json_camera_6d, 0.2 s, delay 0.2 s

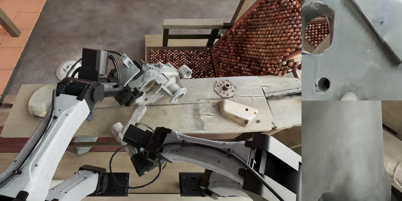R -25 246 623, -24 63 74, 83 -26 49, 56. L -59 -49 588, 54 -9 84, 64 69 -33, 70. Camera 696, -1 -46 -89
{"right": {"position": [-0.025, 0.246, 0.623], "rotation": [-0.501, -0.736, 0.455, 0.830, -0.260, 0.494], "gripper": 0.056}, "left": {"position": [-0.059, -0.049, 0.588], "rotation": [0.548, -0.718, -0.430, 0.642, 0.690, -0.335], "gripper": 0.070}}

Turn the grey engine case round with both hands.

{"right": {"position": [-0.006, 0.262, 0.609], "rotation": [-0.544, -0.705, 0.455, 0.800, -0.273, 0.534], "gripper": 0.014}, "left": {"position": [-0.056, -0.036, 0.573], "rotation": [0.491, -0.751, -0.441, 0.709, 0.639, -0.298], "gripper": 0.029}}
